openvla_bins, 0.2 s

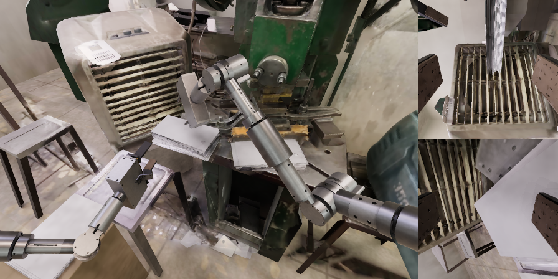R -89 -102 724, -32 11 94, 31 95 -1, 78. L -202 50 673, 30 -67 69, 0 72 70, 78. Base. Head 0 42. Camera 544, 0 -74 -67

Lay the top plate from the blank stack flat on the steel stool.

128 128 129 128 129 129 123 128 128 128 128 128 128 124 128 128 128 128 128
